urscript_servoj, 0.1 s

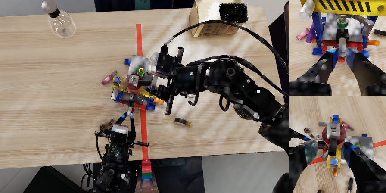R joints 54 48 -64 99 64 29 -39, 310 -17 243, 21 74 -64, 96 -28 0, 37. L joints 22 -17 35 90 -12 21 -13, 242 43 98, 91 -25 -32, -26 -97 2, 11. Camera 154 1 750, 22 -2 -98, -5 -100 1
servoj([0.9364, 0.8378, -1.1195, 1.7240, 1.1200, 0.5083, -0.6824]) # right
rq_move(155) # right
servoj([0.3854, -0.2933, 0.6124, 1.5709, -0.2045, 0.3608, -0.2221]) # left
rq_move(224) # left

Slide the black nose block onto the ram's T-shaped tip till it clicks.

servoj([0.9515, 0.8406, -1.1437, 1.7210, 1.1261, 0.4998, -0.6708]) # right
rq_move(157) # right
servoj([0.3425, -0.2735, 0.6121, 1.5313, -0.1964, 0.3570, -0.2312]) # left
rq_move(255) # left
